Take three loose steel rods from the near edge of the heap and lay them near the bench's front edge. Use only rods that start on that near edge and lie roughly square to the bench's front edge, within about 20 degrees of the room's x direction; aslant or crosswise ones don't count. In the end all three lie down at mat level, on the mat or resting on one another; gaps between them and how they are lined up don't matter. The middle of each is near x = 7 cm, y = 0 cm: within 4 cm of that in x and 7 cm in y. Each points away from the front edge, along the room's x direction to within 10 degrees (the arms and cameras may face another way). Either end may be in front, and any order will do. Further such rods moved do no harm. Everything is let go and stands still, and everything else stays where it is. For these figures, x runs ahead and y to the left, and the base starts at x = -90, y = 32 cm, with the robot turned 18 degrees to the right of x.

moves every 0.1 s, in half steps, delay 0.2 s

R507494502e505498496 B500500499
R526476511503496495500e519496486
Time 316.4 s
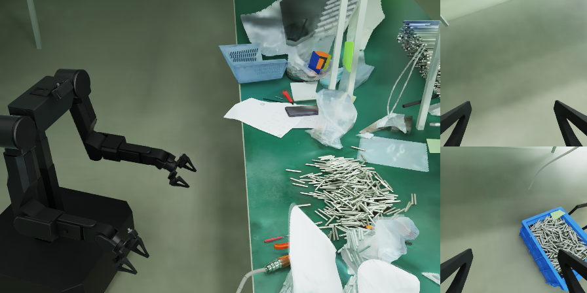C535 R431866588578553466469485406099e317843618 L472869721581556486472516405099e362842761

R558446517503490491500e539488465
R586412519502484487500e562476443
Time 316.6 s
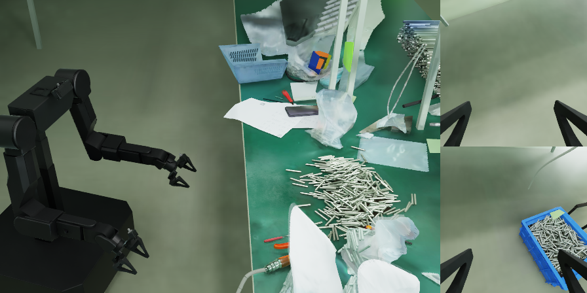C535 R432866588578553467469486406099e319842617 L472869721581556486472516405099e362842761

R601388523501480483500e578464427
R603376528502478485500e585452417
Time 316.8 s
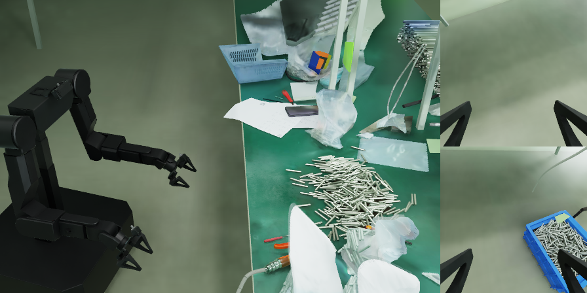C535 R438861590580551470472489405099e322841614 L472869721581556486472516405099e362842761

R599370536499476490500e591436410
R594360538497474490500e595418403
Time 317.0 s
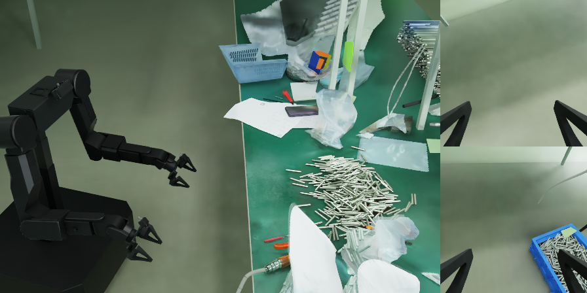C535 R450847593586547478479493402099e332836604 L472869721581556486472516405099e362842761

R581360537496474495500e593398402
R563368528492476502500e584382402
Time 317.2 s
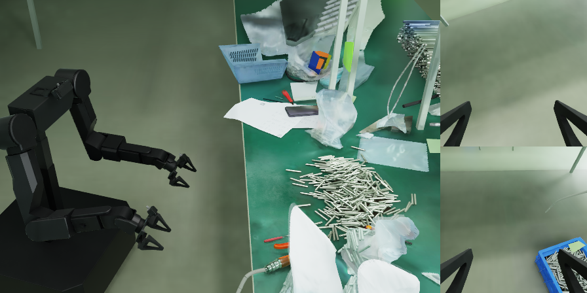C535 R460834597589544486487495401099e341828595 L472869721581556486472516405099e362842761

R548376518492478507500e573366406
R530388501491482511500e556354413
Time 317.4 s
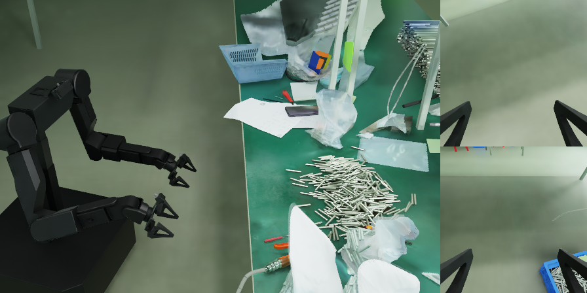C535 R466821599589546493494495400099e350816585 L472869721581556486472516405099e362842761

R510402480489488518500e540346420
R491418459489498524500e520344429
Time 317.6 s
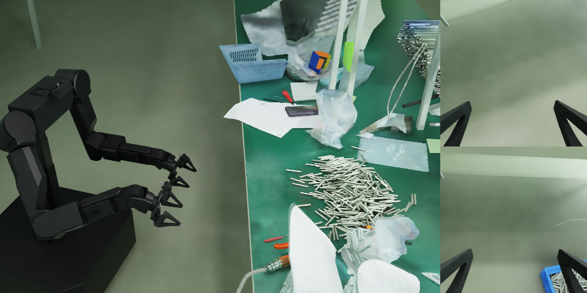C535 R470810600587549498501494400099e356802577 L472869721581556486472516405099e362842761

R476426443489504526500e502346441
R461436430492508528500e486352450
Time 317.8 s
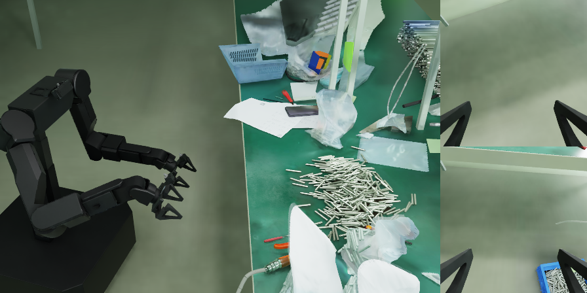C535 R469802595582558497502493400099e358787569 L472869721581556486472516405099e362842761

R448444416496516528500e470362457
R435452407498520528500e458376467
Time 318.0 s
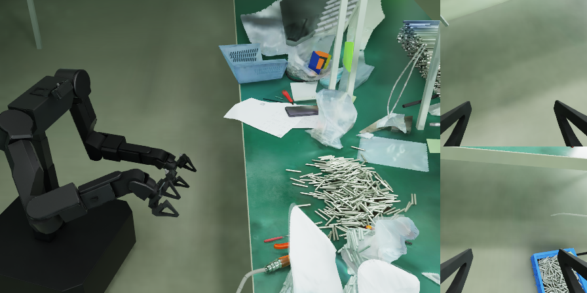C535 R466796589575566494499492400099e357772564 L472869721581556486472516405099e362842761

R428458412501522525500e450392474
R424466419505524523500e448408481
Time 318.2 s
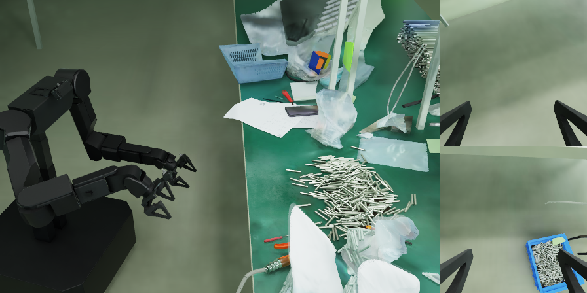C535 R459791579567573489492493401099e353759560 L472869721581556486472516405099e362842761

R427472429507522521500e450426487
R434476443510518518500e453440490
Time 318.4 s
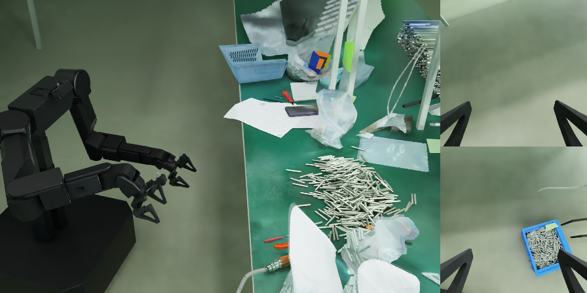C535 R452788570559579486482495402099e348750558 L472869721581556486472516405099e362842761

R443484457509516514500e458456494
R456488468505512509500e469470495
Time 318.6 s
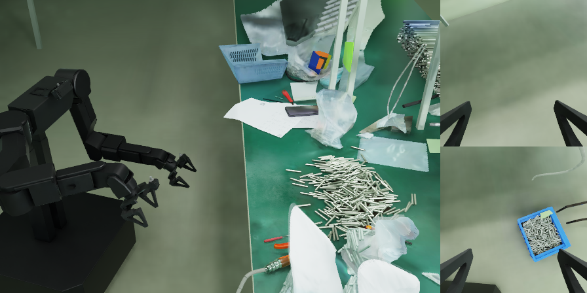C535 R445786564553584485476498403099e344744557 L472869721581556486472516405099e362842761

R473494488506504506500e480482498
R488498502e494492500
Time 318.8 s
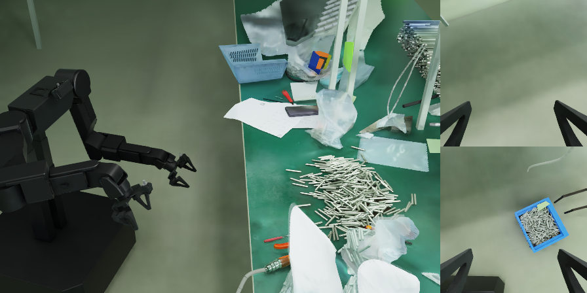C535 R440784559549586484470499405099e340740557 L472869721581556486472516405099e362842761

R497500505
R500500506
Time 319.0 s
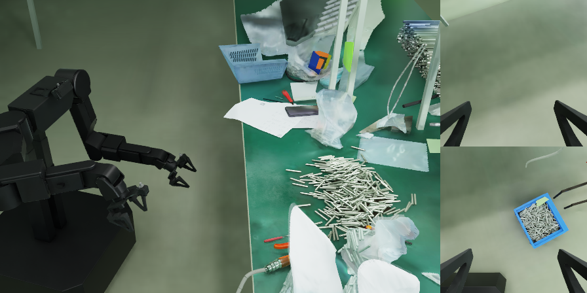C535 R439784558548586484469500405099e339739556 L472869721581556486472516405099e362842761

R500500506
R500500506
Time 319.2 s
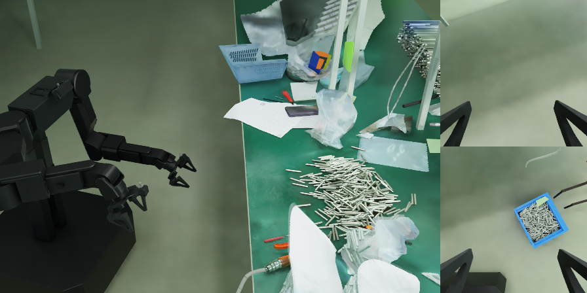C535 R439784558548586484469500405099e339739556 L472869721581556486472516405099e362842761

R500500506
R500500506
R500500506
R499500504
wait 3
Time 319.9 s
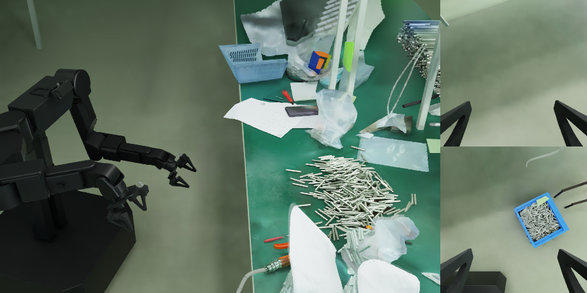C535 R438784559548587485469500405099e339739556 L472869721581556486472516405099e362842761

B505500503
B510500506
B514501509
B518501510
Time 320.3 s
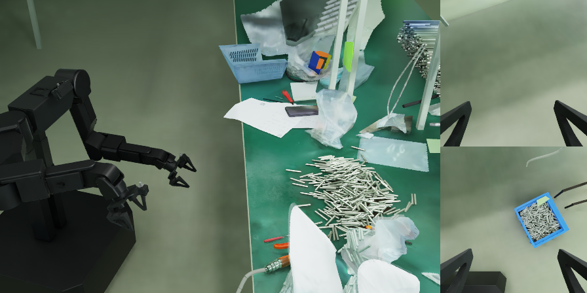C535 R439784559548587485470500405099e340739556 L472869722581556486472516405099e362842761

B520501510
B520501510
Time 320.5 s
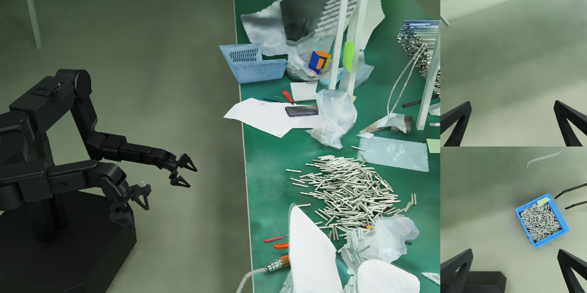C535 R442784560548587485471500404099e343739556 L474869723582556486473516405099e363842760

B520501510
B520501511
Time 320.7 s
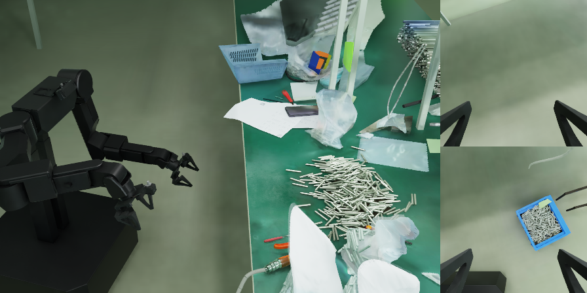C535 R446784560548587486472500404099e347739556 L476869724582556487474516405099e365842760

B520501511
B520502511
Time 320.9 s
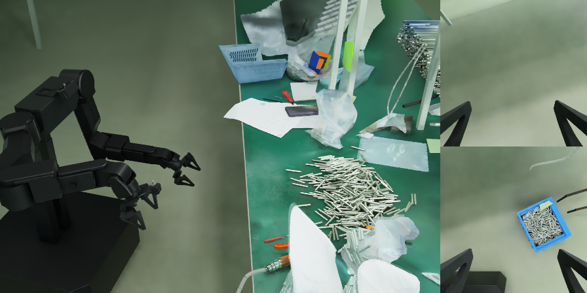C535 R450784561548587486473500404099e351739555 L478869725582556488475516404099e367842760

B521502511
B521502511
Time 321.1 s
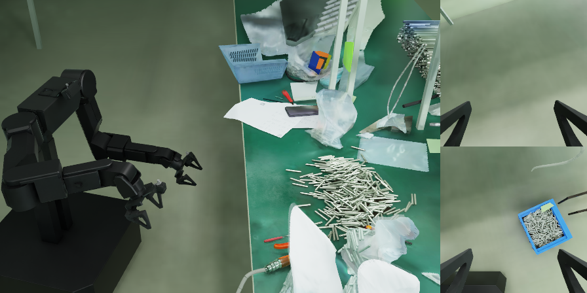C535 R454784562548587487474500404099e354739555 L480869726582556489476516404099e368842760

B521502510
B520501510
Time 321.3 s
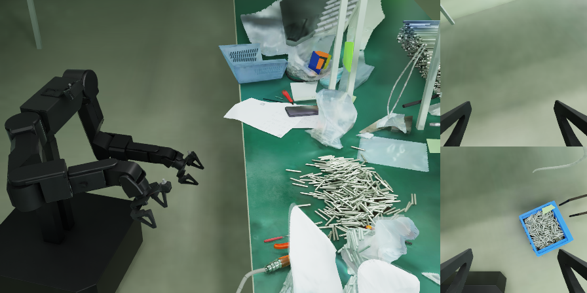C535 R457784563548587487475500403099e358739555 L482869727582556490477516404099e370842760

B520501510
B520501511
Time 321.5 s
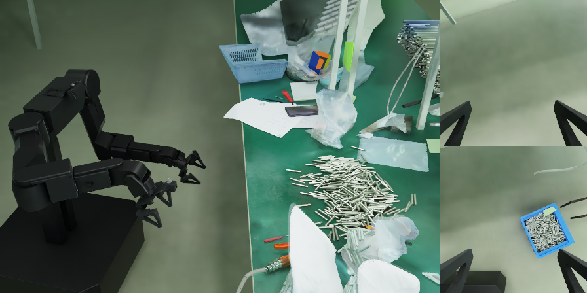C535 R462784564549587488476500403099e363739555 L484869728582556491478516404099e372842760

B520502511
B520502511
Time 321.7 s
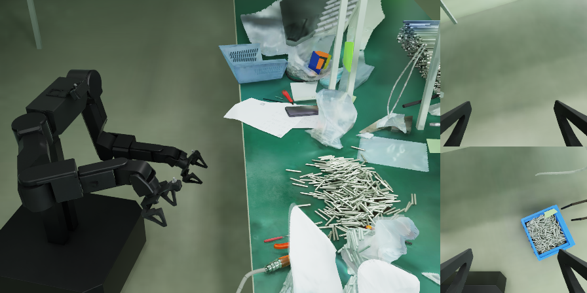C535 R465784565549587489477500403099e366739555 L486869729582556492479516403099e374842760

B521502511
B521502510
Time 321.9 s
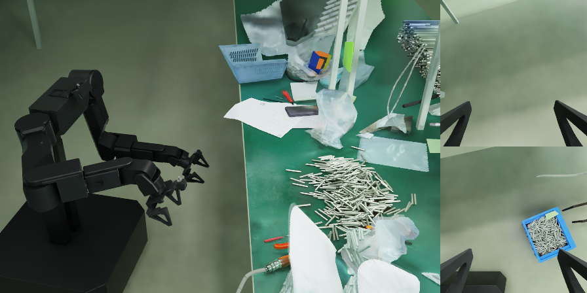C535 R469784566549587489478500402099e370739555 L488869731582556493481516403099e375842760

B521501510
B520501510
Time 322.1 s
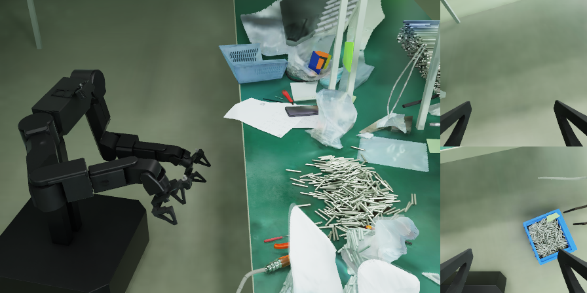C535 R473784567549587490479500402099e374739555 L491869732582556494482516403099e377842760

B520501511
B520502511
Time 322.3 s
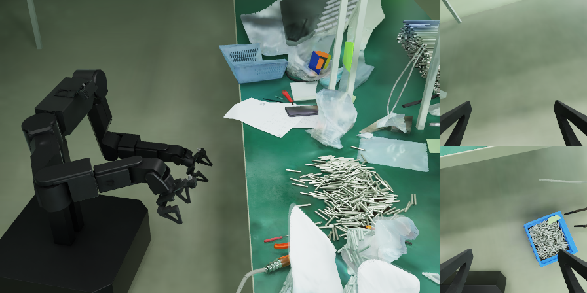C535 R477784568549587490480500402099e378739555 L493869733582556494483516403099e379842760

B520502511
B520502510
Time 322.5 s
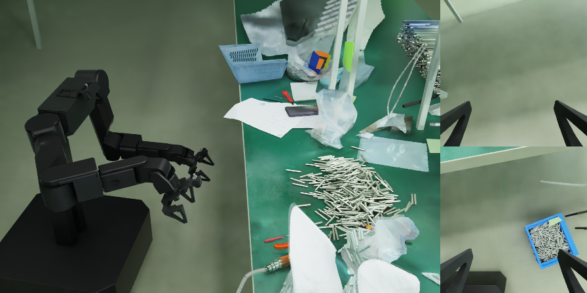C535 R480784569549587491481500402099e381739555 L494869734583556495483516403099e380842760

B521502510
B521501510
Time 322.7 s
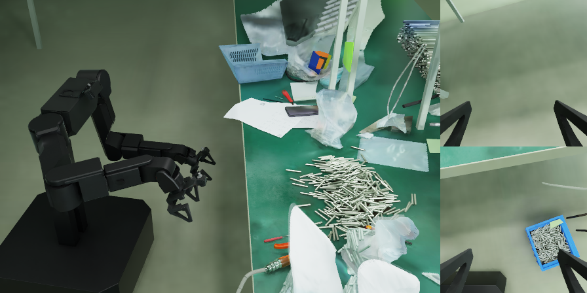C535 R484784571549587491482500402099e386739555 L497869736583556496485516402099e382842761

B521501511
B521501511
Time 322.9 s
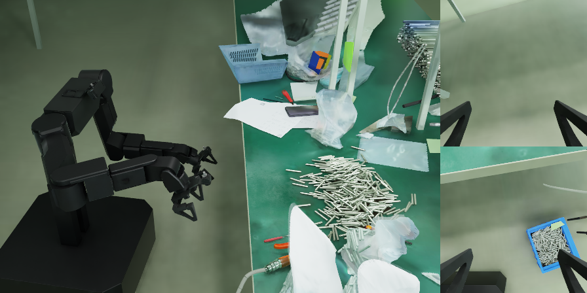C535 R487784571549587492483500401099e389739555 L498869737583556497485516402099e384842761

B520501511
B520502511
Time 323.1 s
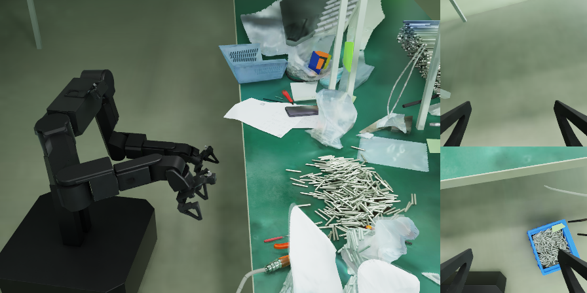C535 R492784573549587492484500401099e394739556 L501869739583556498487516402099e386842761

B520502511
B520502510
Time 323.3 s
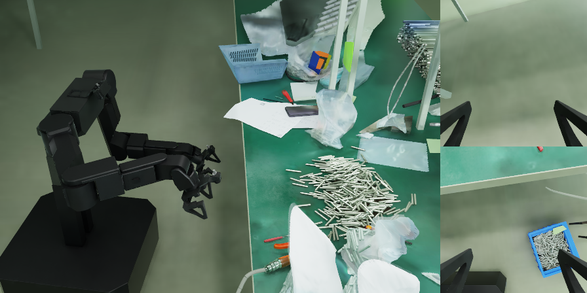C535 R496784574549587493485500401099e398739556 L503869740583556499488516402099e388842761

B520502510
B520501510
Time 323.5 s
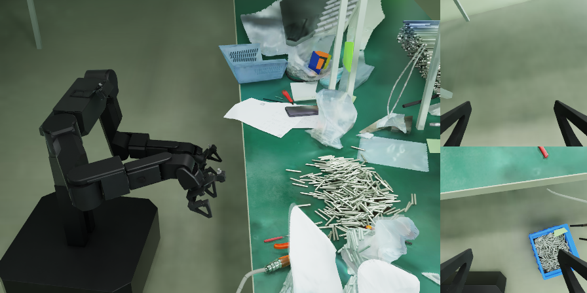C535 R499784576550587493486500401099e402739556 L505869742583556500489516402099e389842761

B521501511
B521501511
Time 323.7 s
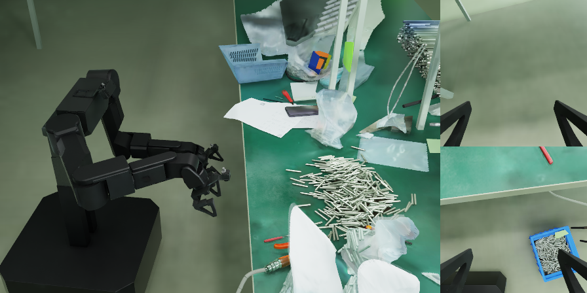C535 R502784577550587494487500401099e405739556 L506869743583556500490516402099e391842761

B521501511
B521502511
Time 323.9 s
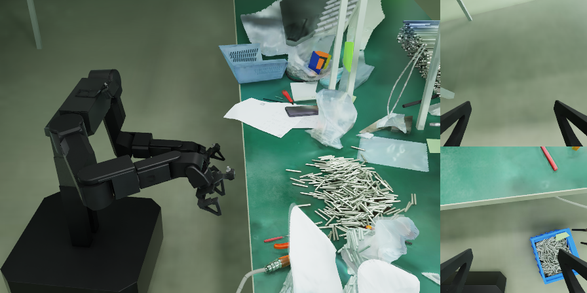C535 R507784579550587494488500401099e410739557 L508869744583556502491516402099e393842762

B520502510
B520502510
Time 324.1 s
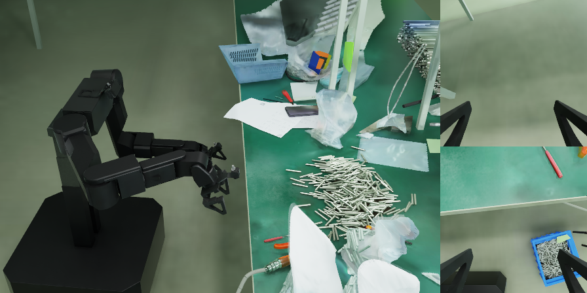C535 R511784580550587495490500401099e414739557 L510869746583556502492516402099e395842762

B520501510
B520501511
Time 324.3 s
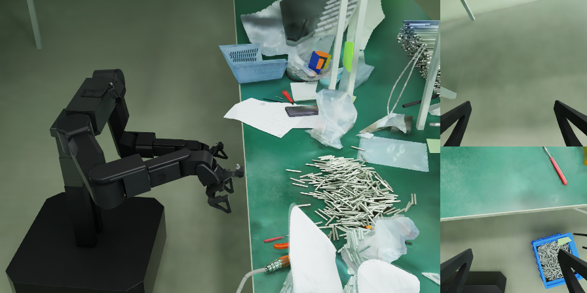C535 R513784581550587495490500400099e417739558 L512869747583556503493516402099e396842762

B521501511
B521501511
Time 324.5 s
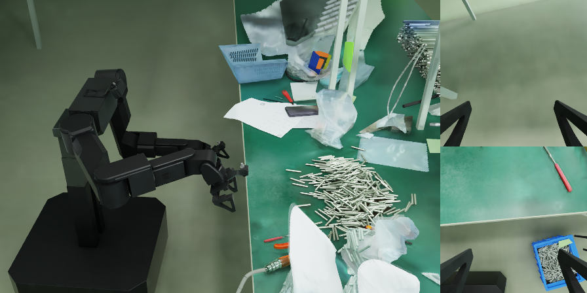C535 R518784583550587496492500400099e421739558 L514869749583556504494516401099e398842762

B521501510
B521501510
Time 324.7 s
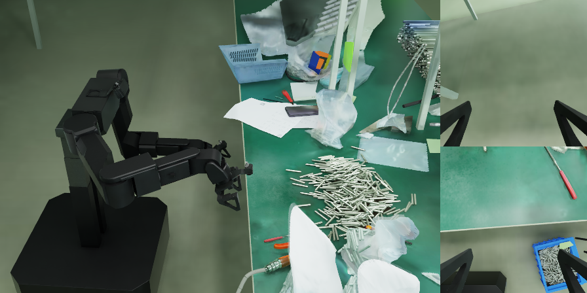C535 R522784585550587497493500400099e425739559 L516869751583556505495516401099e400842763

B520502510
B520502511
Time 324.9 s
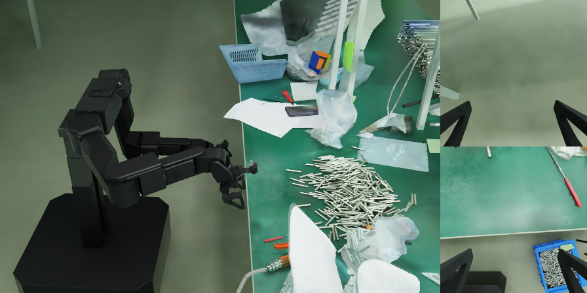C535 R525784586550587497494500400099e429739559 L518869752582556506496516401099e401842763

B520502511
B520501511
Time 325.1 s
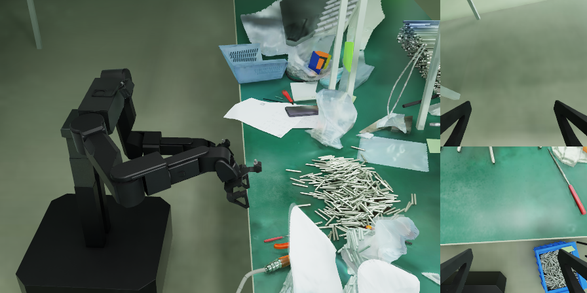C535 R529784588550587498495500400099e433739560 L520869754582556507497516401099e403842763

B521501511
B521501510
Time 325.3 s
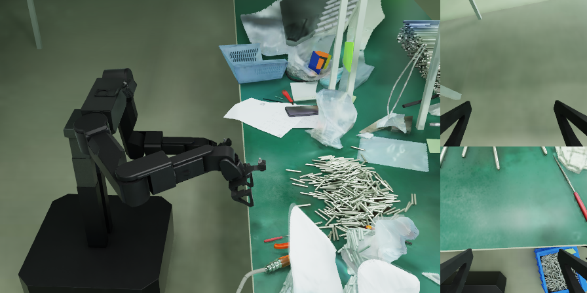C535 R532784590550587498496500400099e437739561 L521869755582556508499516401099e405842764

B521501511
B521501510
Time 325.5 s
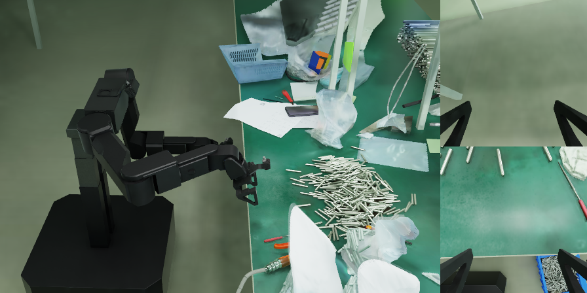C535 R536784592550587499497500400099e441739562 L523869757582556509500516401099e407842764

B520501511
B520501511
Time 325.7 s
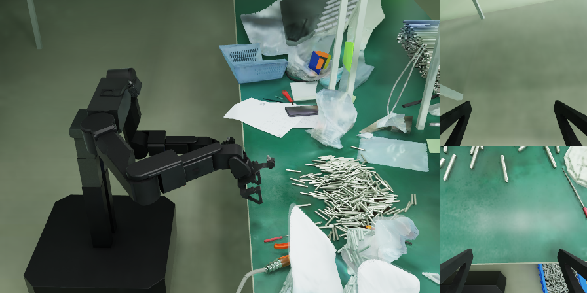C535 R539784593550587499498500400099e445739562 L525869758582556509501516401099e408842764

B520501511
B520502511
